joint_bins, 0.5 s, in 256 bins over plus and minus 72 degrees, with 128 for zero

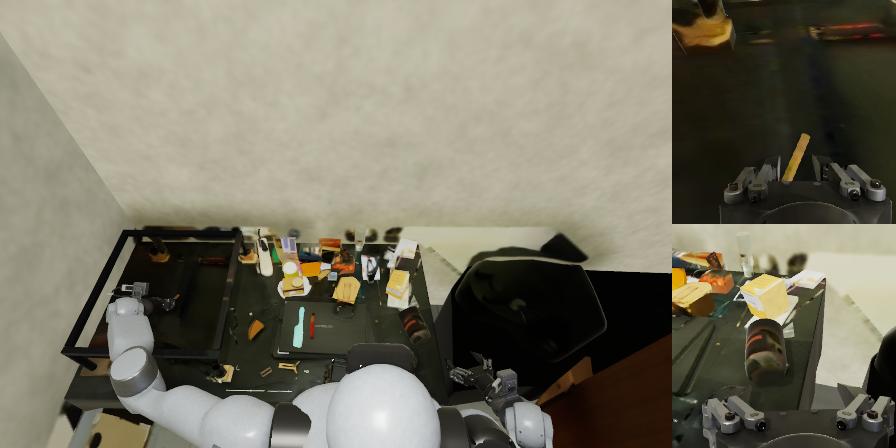R joints -118 72 70 135 24 -33 -37, 291 -328 163, 77 22 -60, 25 -97 -3, 90. L joints 14 -29 38 -26 -60 17 39, 549 706 14, 57 -4 -82, -8 -100 0, 35. Camera -99 58 1276, 64 0 -77, 1 -100 0

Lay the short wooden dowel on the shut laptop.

128 128 128 128 128 128 128 255 127 126 129 131 129 127 130 0
